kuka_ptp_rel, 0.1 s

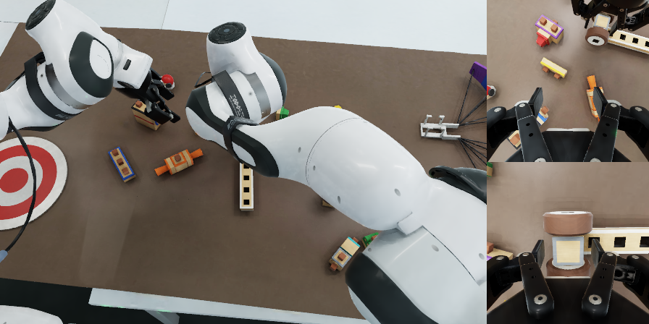R joints 65 39 -30 -82 16 113 120, 514 63 45, 1 -9 -100, -100 -9 0, 58. L joints -5 -7 -13 -134 -40 137 82, 526 233 141, 16 -45 -88, -93 -38 2, 69. Camera -7 8 859, 49 6 -87, 10 -99 -1

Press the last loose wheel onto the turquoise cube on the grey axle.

R: PTP_REL {A1 0.08, A2 -0.77, A3 -0.28, A4 0.80, A5 -0.28, A6 -1.38, A7 0.03}
R: GRIP(58.0)
L: GRIP(68.7)
